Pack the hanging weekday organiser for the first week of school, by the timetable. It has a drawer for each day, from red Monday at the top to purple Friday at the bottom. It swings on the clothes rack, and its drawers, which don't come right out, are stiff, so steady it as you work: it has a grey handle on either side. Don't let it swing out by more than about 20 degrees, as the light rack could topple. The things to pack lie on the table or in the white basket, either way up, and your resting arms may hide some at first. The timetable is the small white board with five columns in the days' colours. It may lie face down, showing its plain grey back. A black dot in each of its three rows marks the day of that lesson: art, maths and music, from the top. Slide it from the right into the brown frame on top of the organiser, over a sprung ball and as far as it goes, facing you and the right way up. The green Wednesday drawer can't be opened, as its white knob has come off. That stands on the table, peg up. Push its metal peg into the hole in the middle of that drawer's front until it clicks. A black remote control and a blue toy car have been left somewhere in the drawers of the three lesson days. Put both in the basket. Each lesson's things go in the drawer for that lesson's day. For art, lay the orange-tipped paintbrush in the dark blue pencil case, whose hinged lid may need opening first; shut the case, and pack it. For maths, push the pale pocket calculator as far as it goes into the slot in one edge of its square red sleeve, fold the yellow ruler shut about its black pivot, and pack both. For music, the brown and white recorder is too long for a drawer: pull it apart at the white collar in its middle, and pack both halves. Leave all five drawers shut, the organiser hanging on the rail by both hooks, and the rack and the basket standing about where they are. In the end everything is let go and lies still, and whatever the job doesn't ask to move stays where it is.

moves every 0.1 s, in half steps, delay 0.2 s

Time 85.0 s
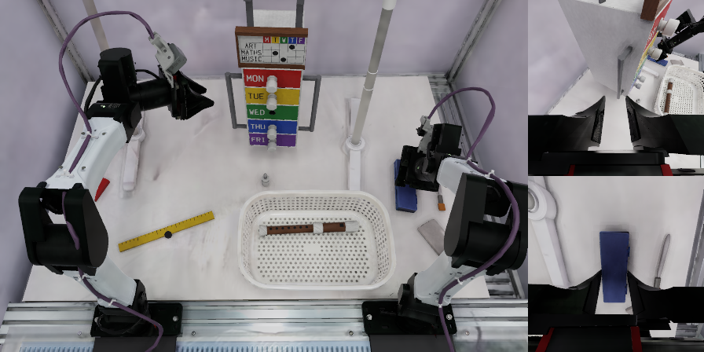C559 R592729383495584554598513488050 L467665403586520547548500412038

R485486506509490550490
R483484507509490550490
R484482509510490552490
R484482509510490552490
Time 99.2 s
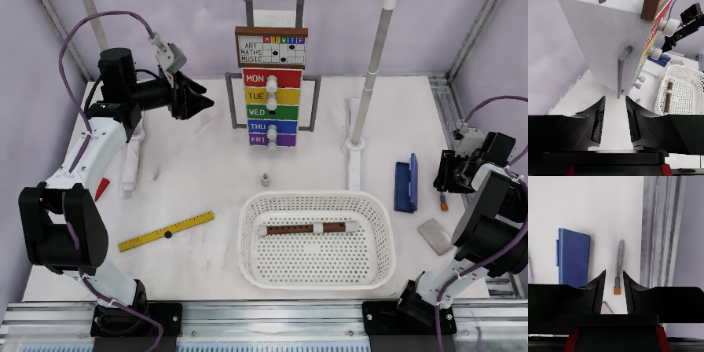C559 R615727382498578563600504497033 L467665403586520547548500412038

R494502494502510499500
R494504494500510500500
R494500494499510503500
R493498492498510504500
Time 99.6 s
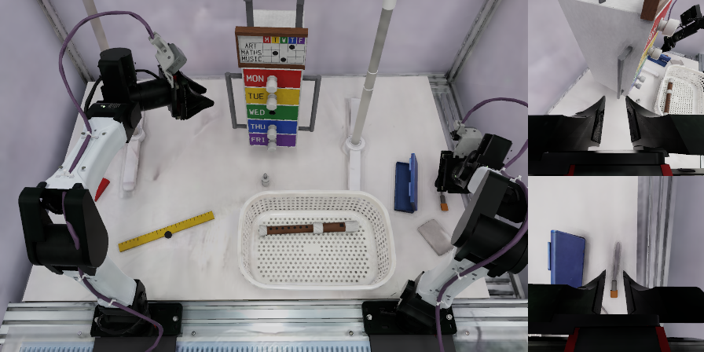C559 R616728383503576564600499497033 L467665403586520547548500412038

R489498490497508506500
R488500488495508508500
R487502487496508509500
R485502486494508510500
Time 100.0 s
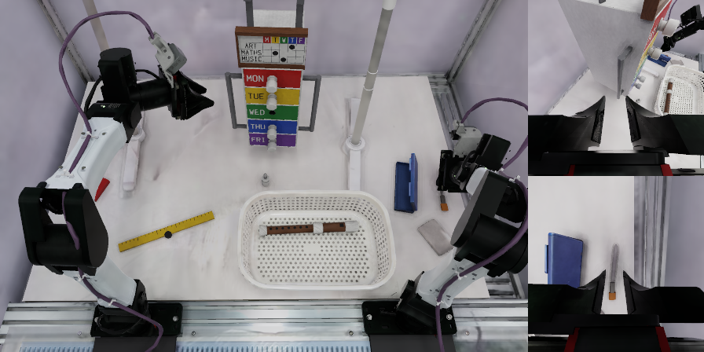C559 R617728384506575566600496496033 L467665403586520547548500412038

R485502486494508510500
R488500488496508509500
R492498491497508506500
R496496493499506505500
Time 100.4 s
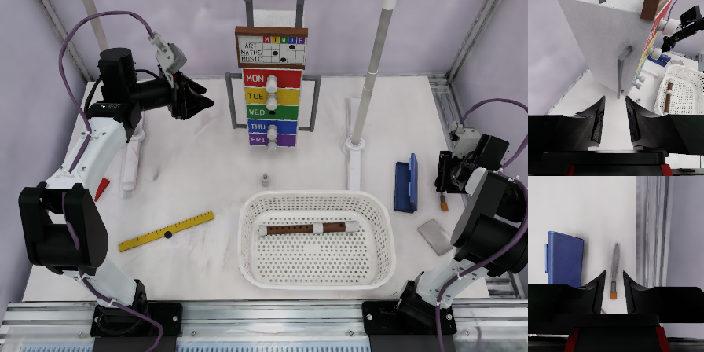C559 R616729383505576565600497496033 L467665403586520547548500412038

R498492497
R500490500
R501492502
R502494503
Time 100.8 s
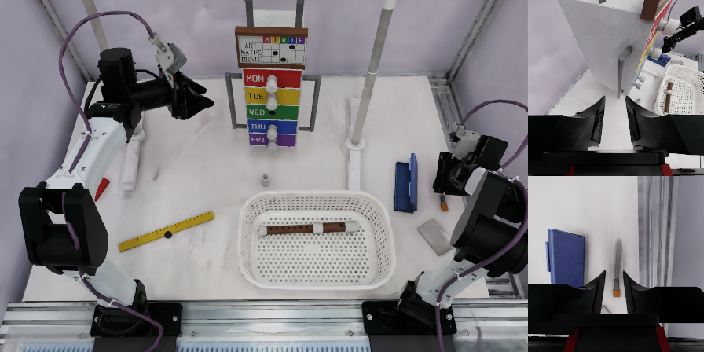C559 R615729382505577563600500492033 L467665403586520547548500412038

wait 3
R508506502502496499500
R514514504
R516518504
R513518506500494500500
R507524508500494500500
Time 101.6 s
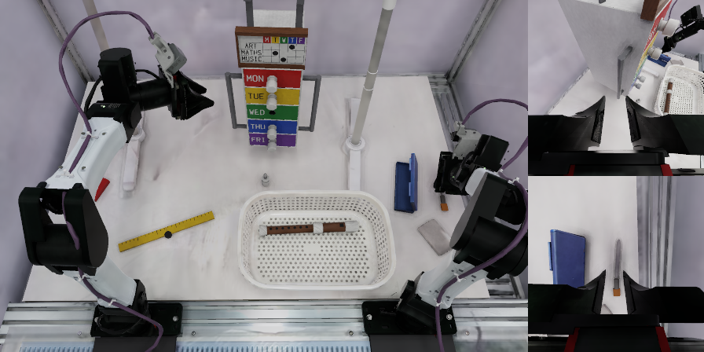C559 R615728382505577564600500492033 L467665403586520547548500412038

R503526510500492500500
R501526513502492499500
R499528514503492501500
R500526512503494501500
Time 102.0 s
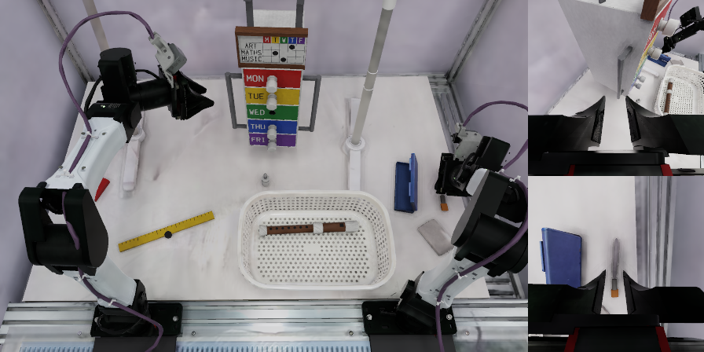C559 R616730382505578563600500492033 L467665403586520547548500412038

R499522510501494502500
R497518506500494500500
R497516506500494500500
R499516505500494500500
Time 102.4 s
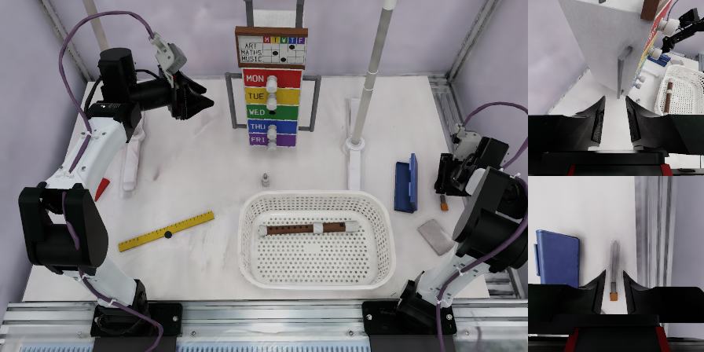C559 R617731383505577563600499492033 L467665403586520547548500412038

R500516504
R498514504
R498508504
R498502504
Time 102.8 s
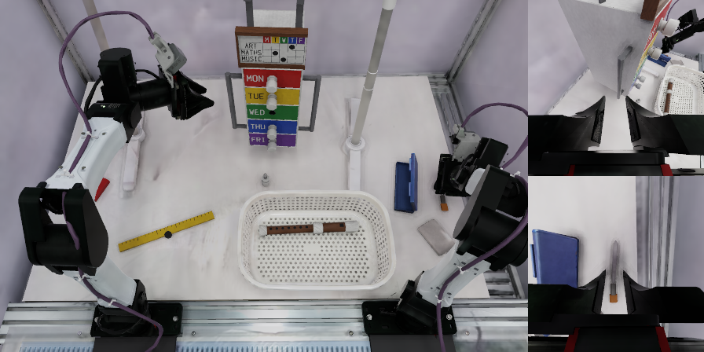C559 R617733383505577563600499493033 L467665403586520547548500412038

hold
hold
R498502497
R500502496
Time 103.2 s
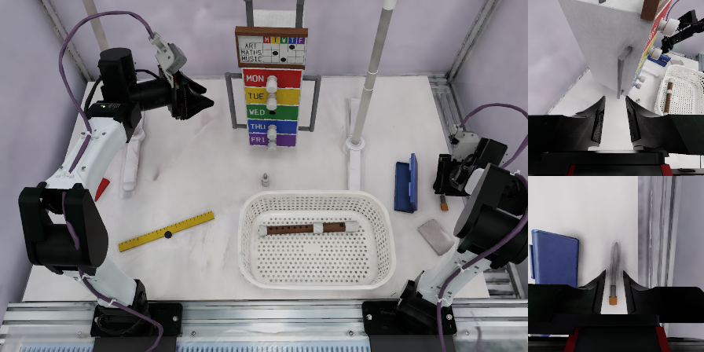C559 R617733384504577564600499495033 L467665403586520547548500412038

R500502496
R498502497
R498502497
hold
R500502496
R498502497498500501467
R498502497498500501467
R498502497498500501479
R500502496498500501492
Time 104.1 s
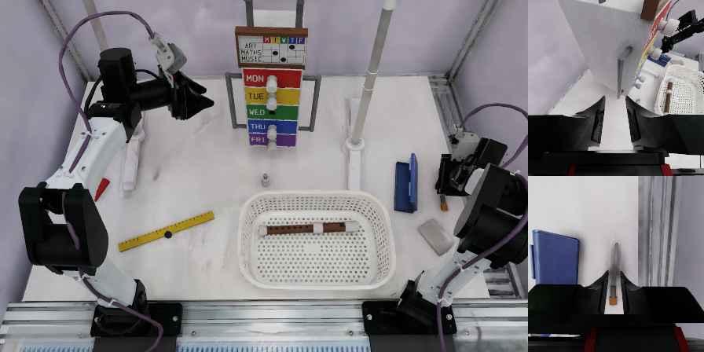C559 R617733384504577564600499495015 L467665403586520547548500412038

R499502498498500501492
R499502498498500501492
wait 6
R497478490495506499492
R494454482490510494492
R479426484488516479492
R466398497491520461491
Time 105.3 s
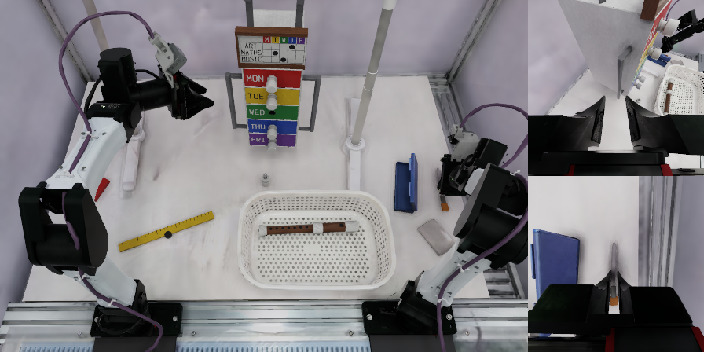C559 R616733383503577563600500495009 L467665403586520547548500412038

R453374518500522449491
R452364528508524442491
R459382529513526448491
R461402525515528454491
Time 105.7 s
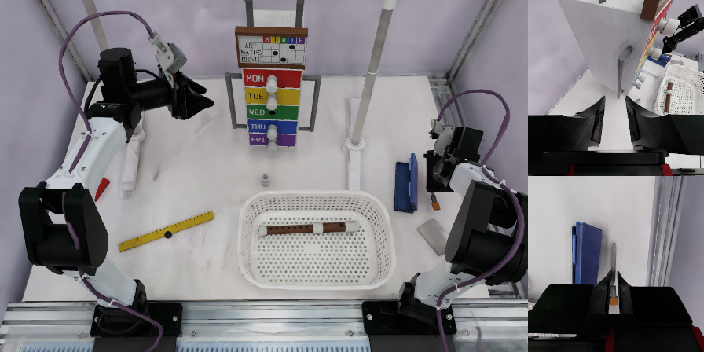C559 R605724381513582556599486497009 L467665403586520547548500412038

R483426519516526468491
R482442520518524471491
R474450527520522474491
R464464530520520472491
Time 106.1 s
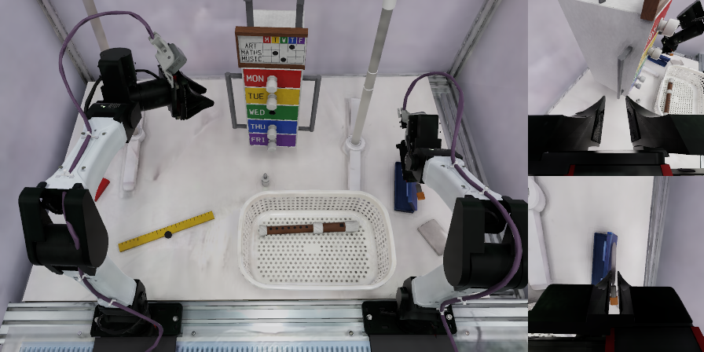C559 R594717382529578555594467497009 L467665403586520547548500412038

R457476533520516474491
R480480528518518480491
R493480527520520483491
R497478530523520484491
